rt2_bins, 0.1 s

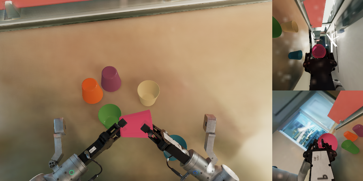R 406 -36 265, 63 69 35, 60 -15 -78, 22. L 426 33 240, 55 -83 0, -5 -4 100, 57. Camera 177 32 974, 43 -7 -90, -16 -99 0

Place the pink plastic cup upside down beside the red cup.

0 128 121 128 128 128 129 175 130 135 128 127 128 127 101
